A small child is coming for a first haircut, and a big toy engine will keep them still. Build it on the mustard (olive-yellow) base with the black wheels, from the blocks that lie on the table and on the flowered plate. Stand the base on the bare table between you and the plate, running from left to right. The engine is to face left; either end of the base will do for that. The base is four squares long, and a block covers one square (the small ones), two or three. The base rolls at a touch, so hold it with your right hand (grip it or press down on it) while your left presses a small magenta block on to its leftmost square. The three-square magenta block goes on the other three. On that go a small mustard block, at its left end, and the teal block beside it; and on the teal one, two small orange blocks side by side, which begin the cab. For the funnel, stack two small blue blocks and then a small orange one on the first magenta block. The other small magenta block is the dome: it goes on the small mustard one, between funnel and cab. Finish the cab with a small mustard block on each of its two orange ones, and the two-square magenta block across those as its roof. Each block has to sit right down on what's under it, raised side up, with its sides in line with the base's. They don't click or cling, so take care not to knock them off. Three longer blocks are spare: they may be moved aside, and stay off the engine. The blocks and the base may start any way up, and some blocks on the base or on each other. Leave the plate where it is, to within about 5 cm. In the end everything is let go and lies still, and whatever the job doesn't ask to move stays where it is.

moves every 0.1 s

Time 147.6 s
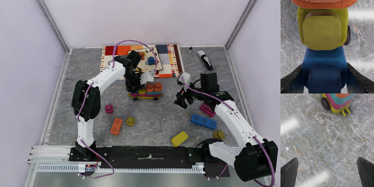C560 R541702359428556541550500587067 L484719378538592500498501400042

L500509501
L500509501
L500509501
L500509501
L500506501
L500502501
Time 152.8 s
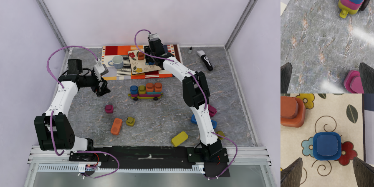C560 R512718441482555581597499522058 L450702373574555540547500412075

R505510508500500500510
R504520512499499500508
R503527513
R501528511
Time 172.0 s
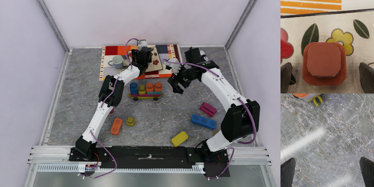C560 R542704375450581529550500587074 L498734455493533594600500508075

L500500506
L500499504
L500498503
L500497503
L500497503
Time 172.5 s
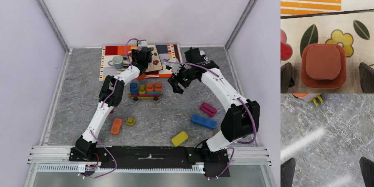C560 R542704375450581529550500587074 L498735455493533594600500507075

L500497503
L500497503
L500497503
L501498502
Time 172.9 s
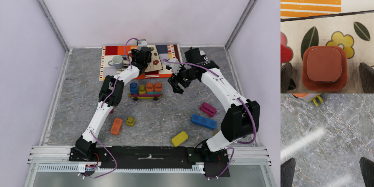C560 R542704375450581529550500587074 L498734456494533594600501506075

L501498501
hold
hold
hold
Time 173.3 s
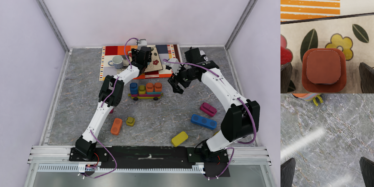C560 R542704375450582529550500587074 L498734456495532595600501506075

hold
L500500499500499500460
L500501499500499500460
L500501499500499500462
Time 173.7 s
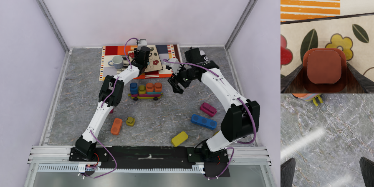C560 R542704376450581529550500587074 L498734456495532595600501506042

L500501499500499500483
L500501499500499500483
L500501500500499500483
L499500500
hold
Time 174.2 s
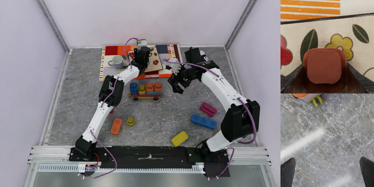C560 R542704376450581529550500587074 L498734456494532595600501506042

hold
hold
L499496500
L499490500501500499490
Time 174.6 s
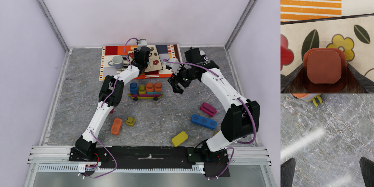C560 R542704376450581529550500587074 L497734456494532595600501506042

L499480499
L500469498501502499490
L498452491497513504490
L496434485493524509490
L492425469488540514490
L488421458486551517490
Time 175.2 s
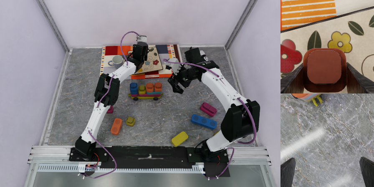C560 R542704376450581529550500587074 L495723452509540591599508487042

L487435438486561517490
L491455423485568516490
L495475406486570511490
L497482397488569505490
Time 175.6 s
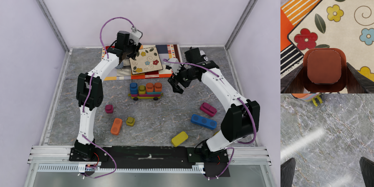C560 R542704376450581529550500587074 L486706438542551575581517444042

L498480389492566497490
L499470386496562490490
L501462389501556482490
L502458391504551477490
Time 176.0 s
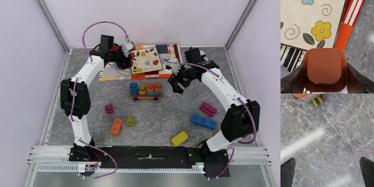C560 R542704376450581529550500587074 L480701412573555540541510410042

L502468402504542476490
L501477413503534476490
L507495432501525481490
L512509447498518485490
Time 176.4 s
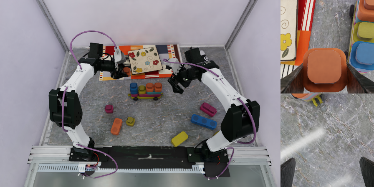C560 R542704376450581529550500587074 L477696391590540518515511402042

L514511463498513489490
L511509475499509491490
L511500480500508492490
L511497481500508492490
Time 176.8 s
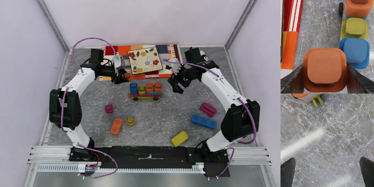C560 R542704376450581529550500587074 L478702386592537513511509401042

L510496481499507493490
L509496480498507493490
L508496480497507494490
L508495479497507494490
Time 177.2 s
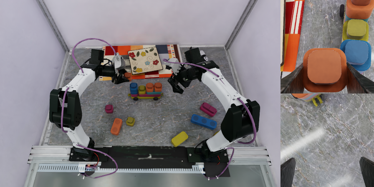C560 R542704376450581529550500587074 L478702387593535513510511401042

L508495479497507494490
L507495479497507494490
L506495481497506495490
L505494485498504496490
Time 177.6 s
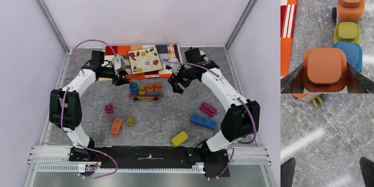C560 R542704376450581529550500587074 L480702384594533509507509401042

L503494490499503497490
L501496494
L500499498
L499502500
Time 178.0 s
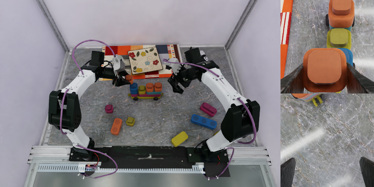C560 R542704376450581529550500587074 L481700381595530506504508400042

L499503501
L499502502
L499502502
L499502502
L499502502
L499502502
L499502502
L499502502
L501503501
L502504500499501501490
L505505498
L507506496499503501490
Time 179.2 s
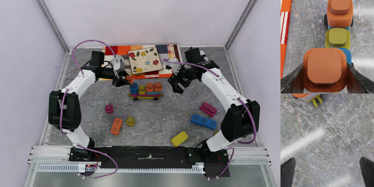C560 R542704376450581529550500587074 L481700381595530506504508400042

L510506495499504501490
L510507495499504501490
L508507497499503501490
L507506498499503500490
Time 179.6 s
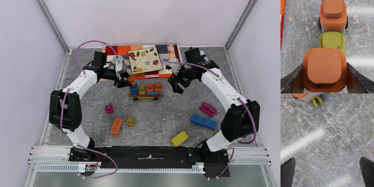C560 R542704376450581529550500587074 L483701379595531503500507400042

L508505498500503500490
L507505498
L508504497499503500490
L507504498499503500490
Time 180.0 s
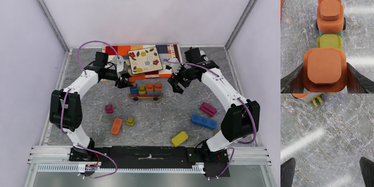C560 R542704376450581529550500587074 L484702378595531501499507400042

L506504499
L505503499
L504502500
L503501501
L503501501
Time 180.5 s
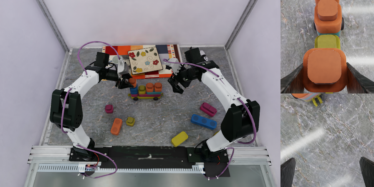C560 R542704376450581529550500587074 L485703378595531500498506400042

L503501501
L503500501
L503499501
L502496502
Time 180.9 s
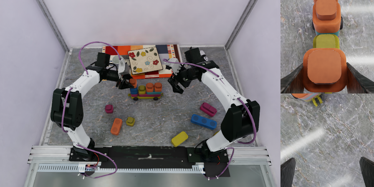C560 R542704376450581529550500587074 L486704378595531499497505400042

L501496502
L500497501
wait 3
L500502499
L500504499499500500490
L500506500498500501490
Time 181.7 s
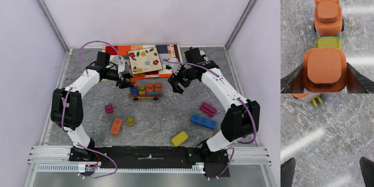C560 R542704376450581529550500587074 L486703378595531499497506400042

L500508500
L500510500497500501490
L500509500497500501490
L500508500
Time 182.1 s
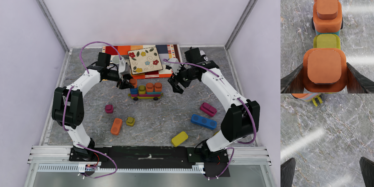C560 R542704376450581529550500587074 L486705378595531498496503400042

L500508500497500501490
L500507500
L500507500
L500504500
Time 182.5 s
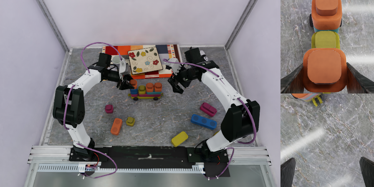C560 R542704376450581529550500587074 L486707378595532497496501400042

L500502500
hold
hold
R503495499500500500483 L500501500500500500535
R506490498499501500483 L500501500500500500535
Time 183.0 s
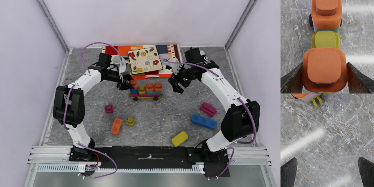C560 R542703376450581530550500587064 L486707378595532497496501400059

R522485492498504498488 L500502500499500500530
R537484485497508495500
R559491471494512492500 L499495501502499500500
R573494460494514490500 L498487502504499499500
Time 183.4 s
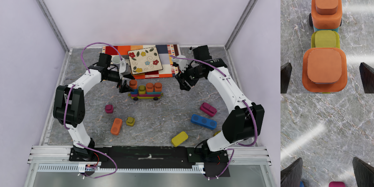C560 R554699375455583534559499581057 L486708378595532497496500400076

R579502447492516488500 L498475502508499498500
R580515435489516486500 L498463502512499497500
R572526426485515486500 L487456499512496504500
R567531422483515487500 L476453497511494511500
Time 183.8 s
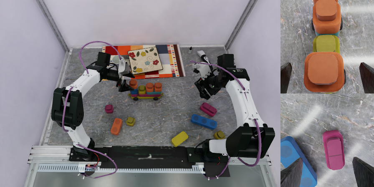C560 R579700360472589537575496566057 L485702378595532498496506400076

R557534418482515488500 L449478487507491526500
R550535415482515490500 L425508476504489540500
R535537419483513492500 L410538461498490547500
R525536424484511495500 L407552450494494550500
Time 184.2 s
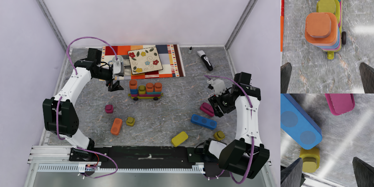C560 R595709337488595529587496550057 L469698374582556509502513401076

R514533437486508497500 L419555446491499544500
R507530448487506499500 L430553446489502538500
R501525461489503500500 L446544456490503528500
R498521469491502501500 L458537465492503522500
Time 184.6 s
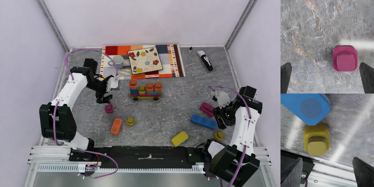C560 R599717325493597523591497542057 L452712361562579501497504400076

R496517477493500501500 L471528475495502515500
R496514481494499501500 L480522480497502512500
R496511486495499501500 L485515486499501509500
R496509488495499501500 L488510491500500507500
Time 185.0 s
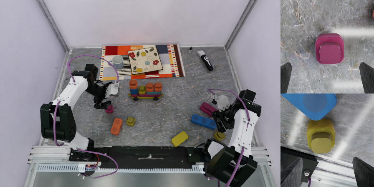C560 R599719322493598521591498541057 L448718356556583496495499400076

R496507490496499501500 L489506494501499506500
R496507490496499501500 L489504496501499505500
R496507490496499501500 L490503495501499505500
R496507490496499502500 L490503495501499505500
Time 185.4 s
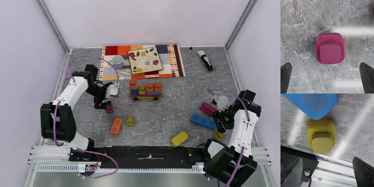C560 R599720321493598520591498541057 L448718356556583497495499400076

R497506491496499501500 L490503494500499505500
R498503494497499501500 L490503494500499505500
R498501496 L491502495500499504500
R498500497 L494501496500500503500
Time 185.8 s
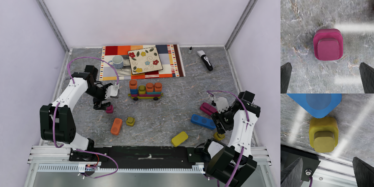C560 R599721320493598518591499542057 L446719355553585497495500400076

R498500498 L496501498
R499500498 L498501499
hold
hold
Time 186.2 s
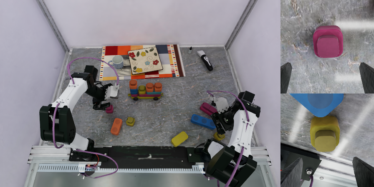C560 R598721319492598518591500542057 L446719355552586498494501400076

hold
hold
hold
hold
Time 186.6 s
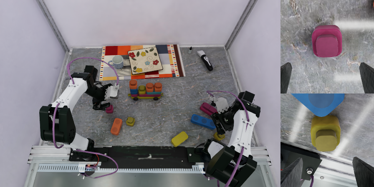C560 R598721319492598517591500542057 L446719355552586497495500400076

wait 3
L501506500500499500500
L501511499500498500500
L502523499500497500500
L504528502500496499500
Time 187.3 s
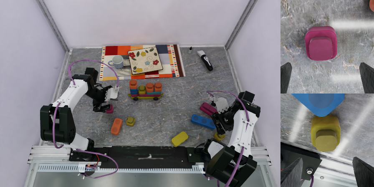C560 R598721319492598517591500542057 L445723353552586496495498400076

L505527506502495499500
L505524509502496499500
L505520510503496499500
L505517510503497499500
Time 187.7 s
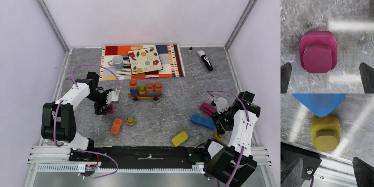C560 R598721319492598517591500542057 L445730353552586497498498400076

L506515508503498499500
L506511507
L506510505
L506510505
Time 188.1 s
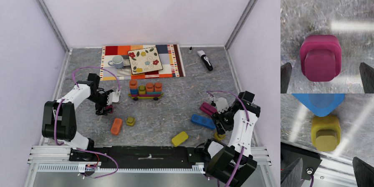C560 R598721319492598517591500542057 L446733353552585498498499400076

L506511504
L505510503
L505509503
L505506503
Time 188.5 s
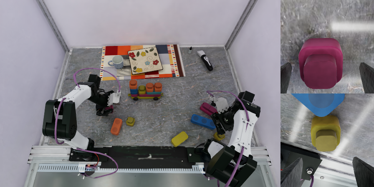C560 R598721319492598517591500542057 L446735353552585498498499400076

L505504503
L505503503
L505503502
L504503502
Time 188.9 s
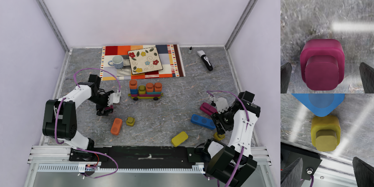C560 R598721319492598517591500542057 L446736354552585499498499400076

L504503501
L504502501
L503501501
hold
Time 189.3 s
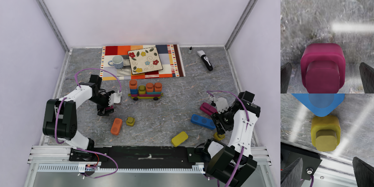C560 R598721319492598517591500542057 L447736354552585499499499400076

hold
hold
hold
hold
